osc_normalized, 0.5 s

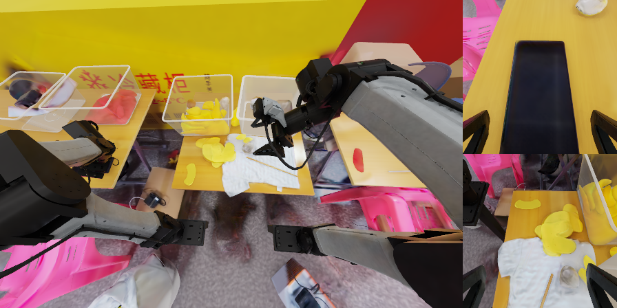R 273 -42 182, -4 76 -65, 100 5 -1, 97. L 228 601 31, -7 78 -62, 99 11 2, 98. Camera 57 10 509, 44 6 -90, 5 -100 -4

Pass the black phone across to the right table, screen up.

[0.000, 0.000, 0.000, 0.000, 0.000, 0.000, -1.00, 0.000, 0.008, -0.049, -0.010, 0.005, 0.000, -1.00]
